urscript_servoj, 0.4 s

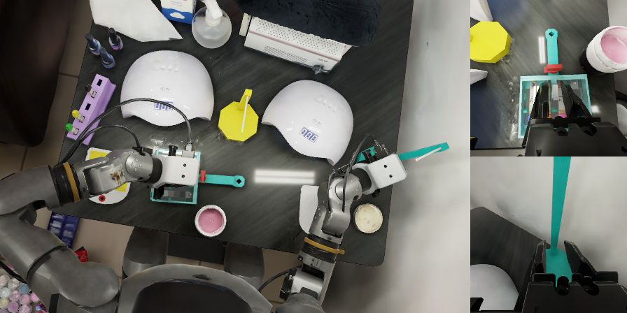R joints -13 -13 -13 3 27 20 -48, 313 -365 80, 54 -77 -34, -82 -57 0, 29. L joints -48 66 -70 -23 -41 28 -27, 210 44 33, 6 -64 -77, -100 -9 -1, 19. Camera 146 30 859, 15 -9 -99, 17 -98 11
servoj([-0.2289, -0.2273, -0.2286, 0.0445, 0.4685, 0.3524, -0.8309]) # right
rq_move(165) # right
servoj([-0.8411, 1.1471, -1.2304, -0.3983, -0.7081, 0.4901, -0.4720]) # left
rq_move(197) # left

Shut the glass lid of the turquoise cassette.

servoj([-0.2166, -0.2109, -0.2188, 0.0022, 0.4690, 0.3761, -0.8599]) # right
rq_move(160) # right
rq_move(196) # left
